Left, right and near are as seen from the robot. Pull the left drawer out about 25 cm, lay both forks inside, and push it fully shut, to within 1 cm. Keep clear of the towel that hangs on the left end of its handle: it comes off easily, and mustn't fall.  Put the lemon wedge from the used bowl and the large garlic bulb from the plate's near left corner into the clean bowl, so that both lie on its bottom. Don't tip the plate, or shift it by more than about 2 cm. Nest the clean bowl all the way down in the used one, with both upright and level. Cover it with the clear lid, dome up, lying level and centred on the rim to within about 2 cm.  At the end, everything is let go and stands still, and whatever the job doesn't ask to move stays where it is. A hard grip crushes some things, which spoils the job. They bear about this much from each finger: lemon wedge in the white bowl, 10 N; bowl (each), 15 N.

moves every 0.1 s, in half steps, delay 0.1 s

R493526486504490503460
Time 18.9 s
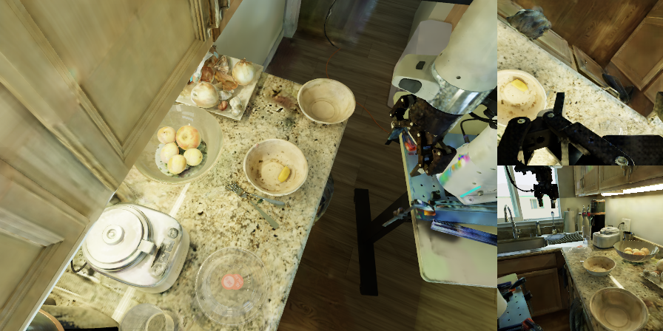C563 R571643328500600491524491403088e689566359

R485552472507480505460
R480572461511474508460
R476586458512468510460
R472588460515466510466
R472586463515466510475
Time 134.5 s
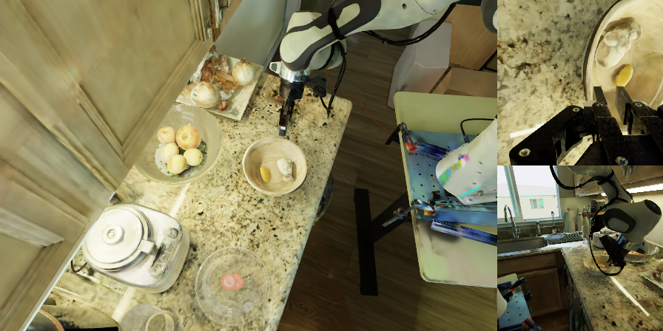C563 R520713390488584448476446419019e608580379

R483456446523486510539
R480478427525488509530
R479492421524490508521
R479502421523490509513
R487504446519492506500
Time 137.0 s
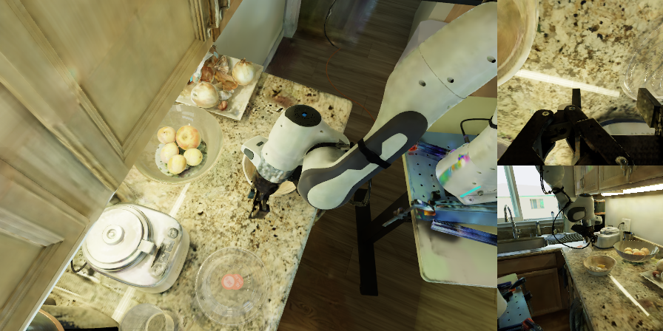C563 R495710324472594480504480402060e604580348

R447512442515494510500
R443514439517494511500
R439512430518492513500
R445510443515494512500
R445514438515494510500
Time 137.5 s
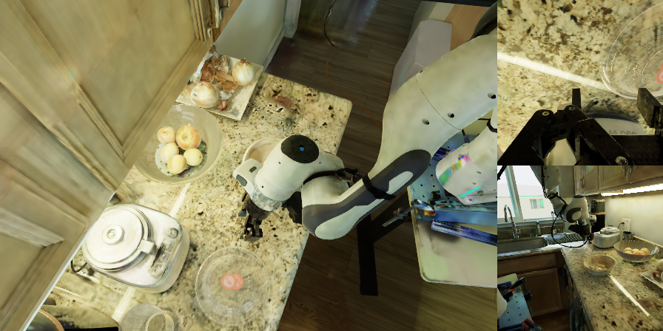C563 R489711311468594486508487401060e601585338

R442514438515492512500
R438516429518492513500
R445514443515494510500
R447520437514494509500
R443526435513494507500
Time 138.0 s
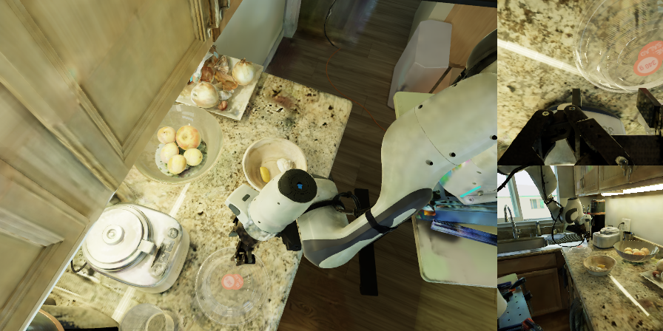C563 R483712297463593490511494401060e600591328

R441530434513494507500
R448528444512494505500
R451530449512496505500
R455528458509496504500
R458526463508498503500
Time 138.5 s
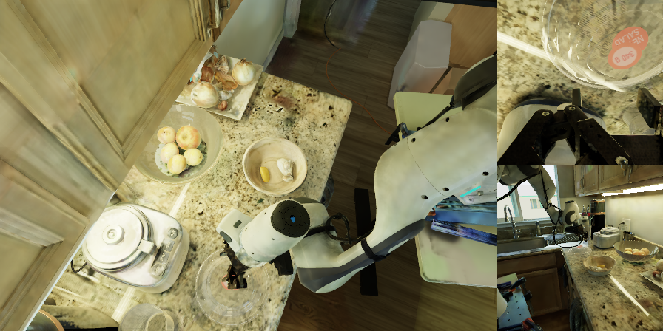C563 R477716286461592492513497401060e597599321

R462524470508498503500
R465520476508498503500
R469516480508496503500
R473514483508496503500
R476514485508496503500
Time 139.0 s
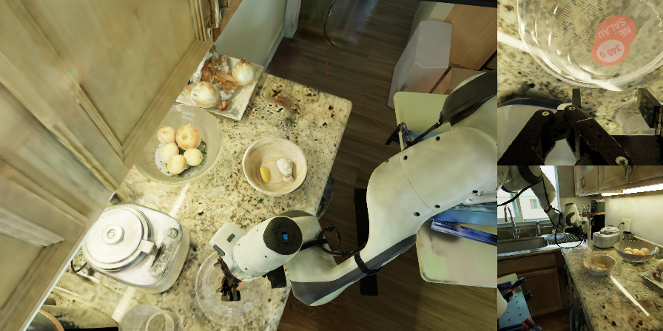C563 R473720280461592492512497401060e595606318

R476514485507496501500
R478514484507498501500
R480510488507498501500
R483508493508498503500
R485506497508496503500
